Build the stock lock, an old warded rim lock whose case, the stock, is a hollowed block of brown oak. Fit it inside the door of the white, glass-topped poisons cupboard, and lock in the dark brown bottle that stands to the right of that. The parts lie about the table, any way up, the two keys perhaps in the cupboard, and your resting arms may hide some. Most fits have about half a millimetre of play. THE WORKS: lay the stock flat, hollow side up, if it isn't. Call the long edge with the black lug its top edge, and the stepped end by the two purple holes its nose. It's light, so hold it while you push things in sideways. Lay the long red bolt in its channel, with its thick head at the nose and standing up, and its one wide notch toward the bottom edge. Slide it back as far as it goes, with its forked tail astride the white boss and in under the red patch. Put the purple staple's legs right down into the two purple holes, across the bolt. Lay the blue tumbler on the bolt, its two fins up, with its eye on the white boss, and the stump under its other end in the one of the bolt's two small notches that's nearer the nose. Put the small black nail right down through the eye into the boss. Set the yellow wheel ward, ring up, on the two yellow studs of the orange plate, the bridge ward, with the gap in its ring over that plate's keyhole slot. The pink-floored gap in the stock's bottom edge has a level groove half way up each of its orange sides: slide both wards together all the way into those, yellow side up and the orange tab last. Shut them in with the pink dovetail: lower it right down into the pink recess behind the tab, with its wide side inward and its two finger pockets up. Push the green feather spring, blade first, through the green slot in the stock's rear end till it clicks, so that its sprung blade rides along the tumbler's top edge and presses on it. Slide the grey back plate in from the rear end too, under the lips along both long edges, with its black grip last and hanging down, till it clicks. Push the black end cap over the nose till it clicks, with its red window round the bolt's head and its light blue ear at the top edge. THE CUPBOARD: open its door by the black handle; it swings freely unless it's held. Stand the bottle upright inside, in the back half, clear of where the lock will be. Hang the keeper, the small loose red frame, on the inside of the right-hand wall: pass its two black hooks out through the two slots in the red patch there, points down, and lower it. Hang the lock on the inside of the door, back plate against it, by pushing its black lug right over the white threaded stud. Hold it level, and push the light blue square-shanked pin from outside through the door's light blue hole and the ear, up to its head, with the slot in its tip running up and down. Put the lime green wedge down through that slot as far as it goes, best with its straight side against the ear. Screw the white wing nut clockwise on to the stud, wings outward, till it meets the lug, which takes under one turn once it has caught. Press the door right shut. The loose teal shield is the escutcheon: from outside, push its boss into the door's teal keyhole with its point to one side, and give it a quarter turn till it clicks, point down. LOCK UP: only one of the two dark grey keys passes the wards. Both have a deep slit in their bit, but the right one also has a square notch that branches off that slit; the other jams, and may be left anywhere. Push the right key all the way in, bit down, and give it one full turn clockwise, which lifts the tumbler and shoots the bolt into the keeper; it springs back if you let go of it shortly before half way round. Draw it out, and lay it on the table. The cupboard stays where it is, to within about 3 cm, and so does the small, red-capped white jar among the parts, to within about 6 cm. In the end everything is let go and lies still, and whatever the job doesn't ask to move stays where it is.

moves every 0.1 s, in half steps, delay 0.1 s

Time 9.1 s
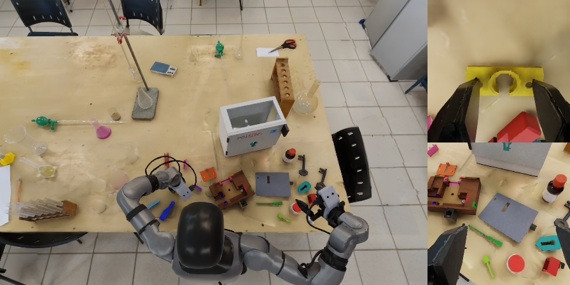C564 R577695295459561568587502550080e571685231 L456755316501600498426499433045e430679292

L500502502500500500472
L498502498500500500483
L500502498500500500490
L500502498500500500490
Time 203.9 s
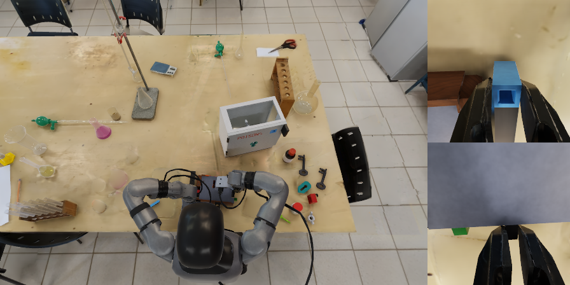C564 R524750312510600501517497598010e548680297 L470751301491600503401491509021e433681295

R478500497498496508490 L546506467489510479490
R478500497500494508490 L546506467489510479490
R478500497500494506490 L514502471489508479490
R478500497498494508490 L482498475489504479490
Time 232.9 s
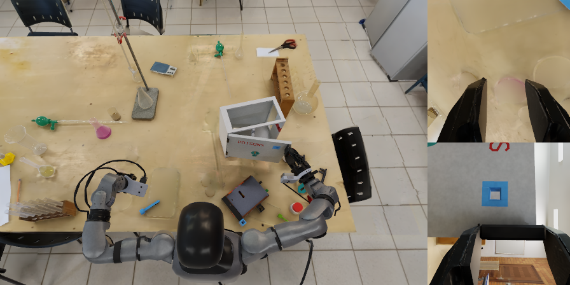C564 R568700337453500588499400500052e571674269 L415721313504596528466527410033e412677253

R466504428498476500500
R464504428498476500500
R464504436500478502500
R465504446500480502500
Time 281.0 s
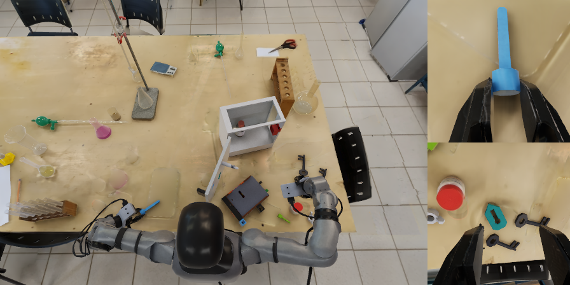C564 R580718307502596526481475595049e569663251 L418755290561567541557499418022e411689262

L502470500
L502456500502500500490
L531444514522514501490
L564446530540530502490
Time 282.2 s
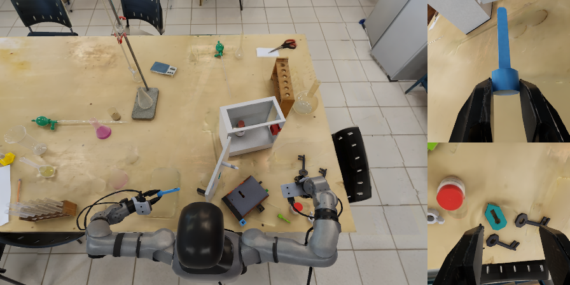C564 R580718307502596526481475595049e569663251 L444728305579537550518563424022e412679259

L578438535568538500490
L574438534570536500490
L572438532572534498490
L572436530574532498490
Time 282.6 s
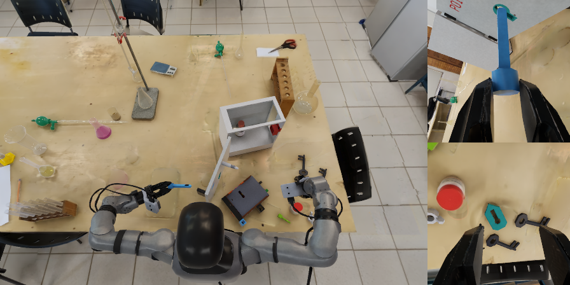C564 R580718307502596526481475595049e569663251 L456719311588519543505587451022e412680263

L570436528574530498490
L570434526574530496490
L559448516556522497490
L548460505538514496490
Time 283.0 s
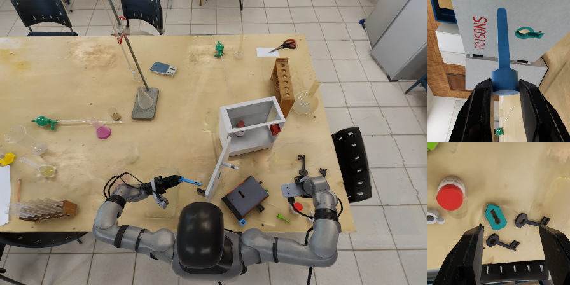C564 R580718307502596526481475595049e569663251 L467711315595504532500599488022e413681268

L532470500522506495490
L524474501514506495490
L514478503510504495490
L512480503508504496490e500508500
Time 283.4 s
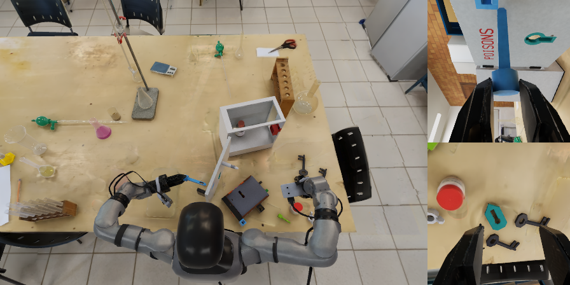C564 R580718307502596526481475595049e569663251 L471709315596501529500600497022e414682270

L510480503508504496490
L510480501508504496490
L508484502506502498490
L504492500
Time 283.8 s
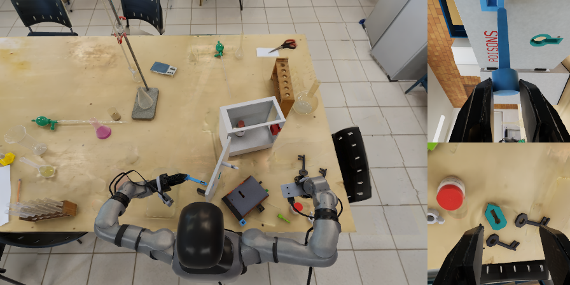C564 R580718307502596526481475595049e569663251 L472707315596499528501600500022e414682270

L502494502
hold
hold
hold
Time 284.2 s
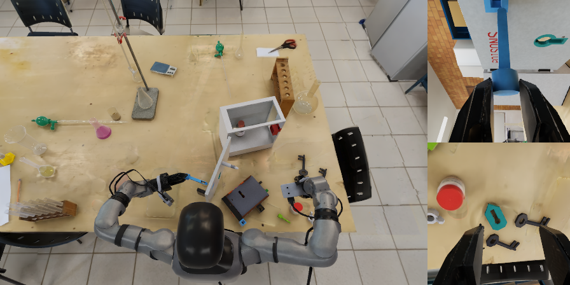C564 R580718307502596526481475595049e569663251 L473706316596498527502600502022e414682270

L500504498
hold
hold
hold
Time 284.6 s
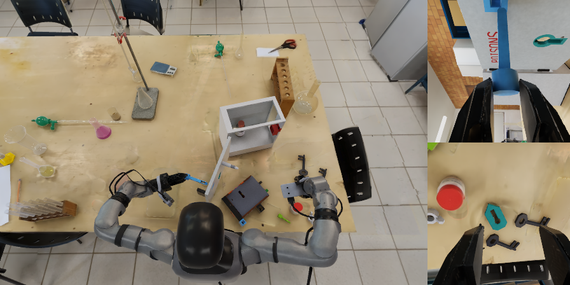C564 R580718307502596526481475595049e569663251 L473706315596498527502600501022e414682270

hold
L502502498500500502490
L506502496500502506490
L506500496
L508498496502500504490
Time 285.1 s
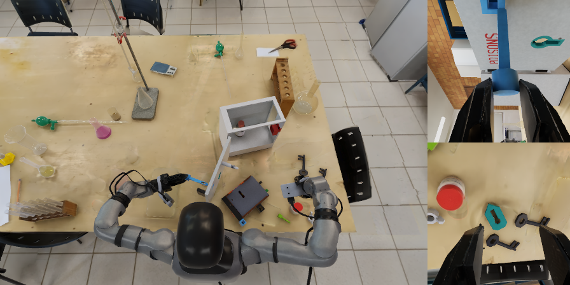C564 R580718307502596526481475595049e569663251 L473707315596500527500600500022e414682269

L510496495504500504490
L508496498
L504496500
L502494502
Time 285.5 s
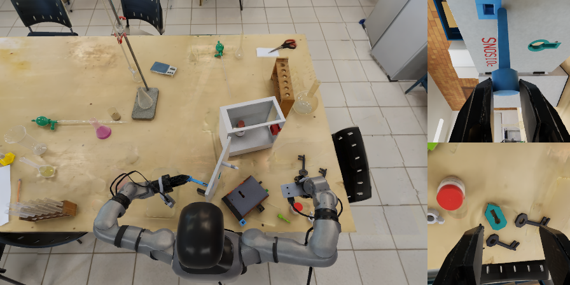C564 R580718307502596526481475595049e569663251 L474708314596502527498600500022e413682269

L500494502
L500494502
L500494502
L500494500
L500496500
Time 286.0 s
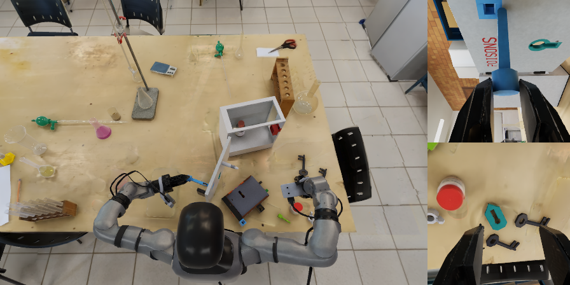C564 R580718307502596526481475595049e569663251 L474707314596502527498600501022e413682269

hold
hold
hold
R483522489502510526490
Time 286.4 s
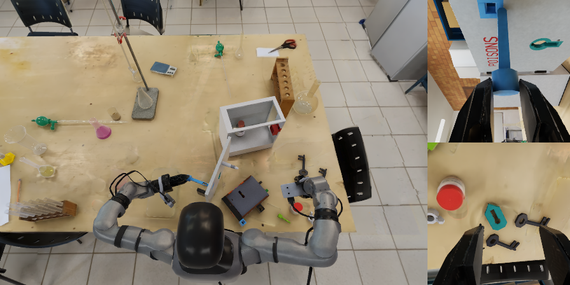C564 R580718307502596526481475595049e569663251 L474707314596502527498600502022e413682269

R469546478503520550490
R458558466504532566494
R456558463506536568500
R452552461510542568500
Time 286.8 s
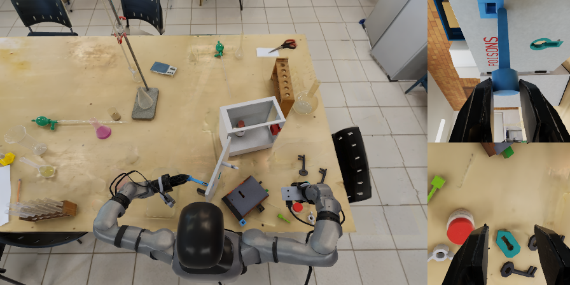C564 R574726303479594528500471596040e570664251 L474707314596502527498600502022e413682269

R453550457512546565500
R451546455512550563500
R447546453510550562500
R449542451506552560500
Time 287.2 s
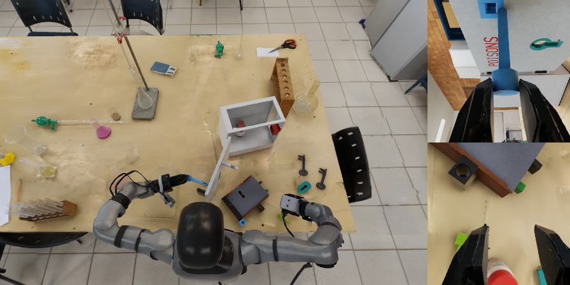C564 R566735296455579542535472589040e571667252 L474707314596502527498600502022e413682269

R451542451505554558500
R451542455503556558500
R449544457501556558500
R464534476500540540500
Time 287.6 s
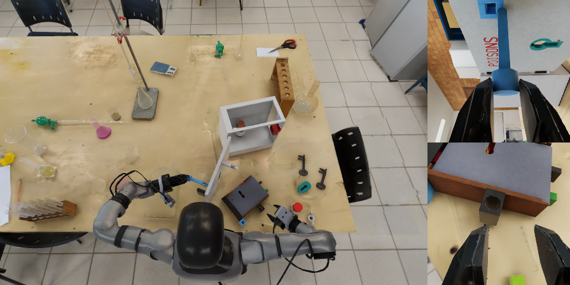C564 R555744289445558560568489573040e574677255 L474707314596502527498600502022e413682269

R473526492499526522500
R490514497496512508500
R491512489494506504500
R495508486494502502500
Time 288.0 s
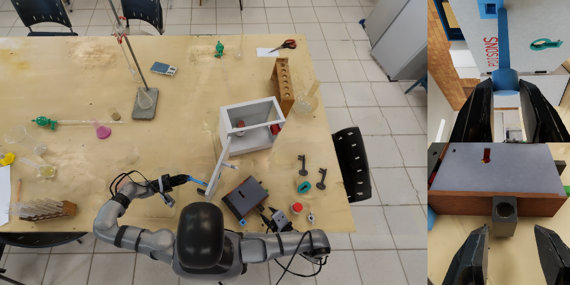C564 R550747289447548570579498561040e575686256 L474707314596502527498600502022e413682269

R497506484494502502500
R497506484492500500500
R499506484492500500500
R499506484494500500500
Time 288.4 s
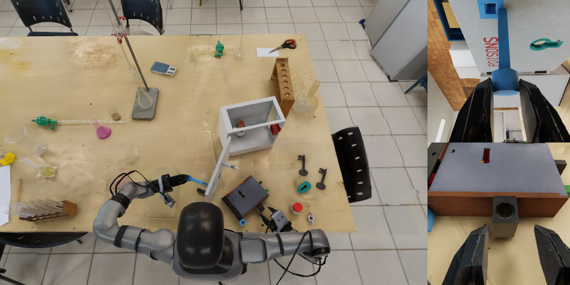C564 R550748289448548570579498561040e575686256 L474707314596502527498600502022e413682269

R501504486
R499502490
R500502494
hold
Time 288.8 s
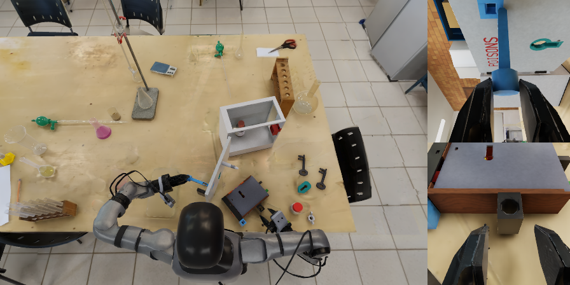C564 R550748288447549569579500561040e575686256 L474707314596502527498600502022e413682269

hold
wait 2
R495506510
R487514519
R483518525
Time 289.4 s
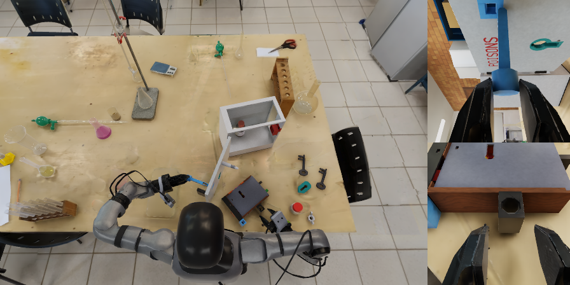C564 R549749288447550569579500561040e575687256 L474707314596502527498600502022e413682269

R481520525
R484516527
R483514525
R487508521
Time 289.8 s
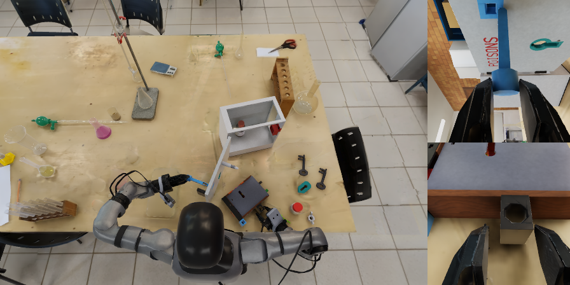C564 R547752291447550568579500562040e574689258 L474707314596502527498600502022e413682269

R491504517
R495500512
R495498510
R496498508
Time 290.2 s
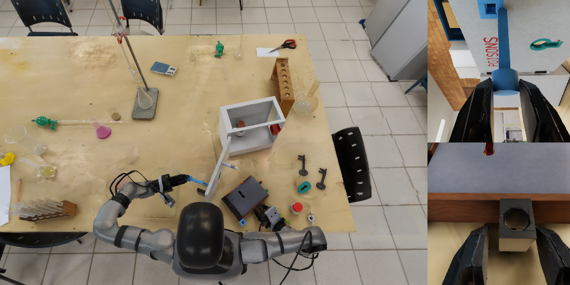C564 R546753292447551568579500561040e574689259 L474707314596502527498600502022e413682269

R496498508
R496498508
R498496508
R498498506
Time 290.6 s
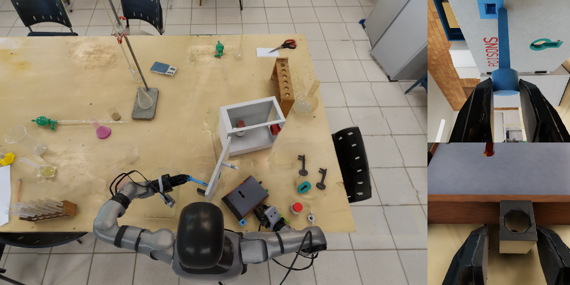C564 R545753293447550568579500561040e574690259 L474707314596502527498600502022e413682269

R498498504
hold
hold
hold
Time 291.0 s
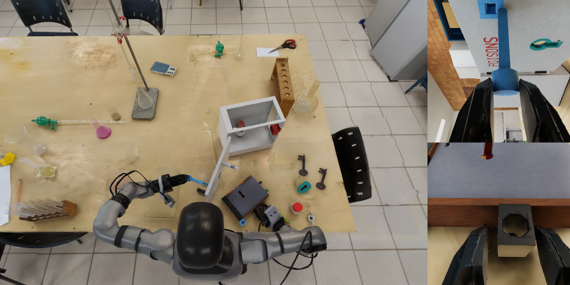C564 R545753293447550569579500561040e574690259 L474707314596502527498600502022e413682269

R500500500498500500460
R500500500498500500460
R500500500500500500474
R500500498500500500477
